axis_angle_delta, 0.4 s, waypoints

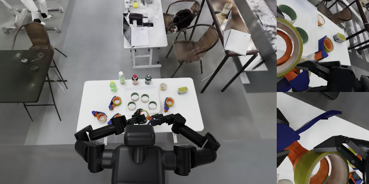R 375 -108 123, 21 54 -82, 87 29 41, 44. L 404 -31 170, 56 -62 -55, -83 -40 -40, 90. Camera -100 -17 1474, 49 3 -87, 3 -100 -2

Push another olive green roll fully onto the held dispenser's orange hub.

right position: 0.0 0.0 0.0; rotation: -0.57 0.02 -0.82 0.1; gripper: 0.0
left position: 0.5 -0.6 -0.5; rotation: 0.71 0.71 -0.02 0.6; gripper: 4.9
